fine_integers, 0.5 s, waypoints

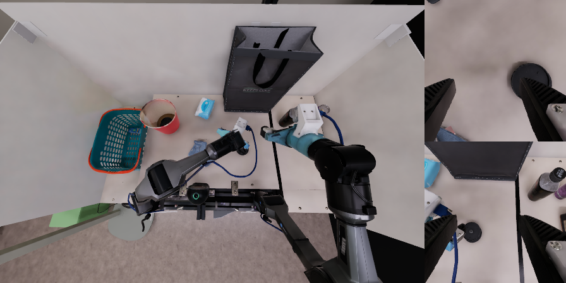R 286 -277 267, 60 0 -80, 1 -100 1, 85. L 313 -130 75, 34 -14 -93, -49 -87 -5, 86. Camera 110 -25 690, 28 0 -96, 1 -100 0
28560,-27695,26670,29763,161,9867,8542,31325,-13024,7493,29389,-7893,5780,8646

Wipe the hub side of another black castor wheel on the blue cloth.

28560,-27673,26671,29759,182,9866,8586,29353,-17459,7893,28691,-7750,6745,8566
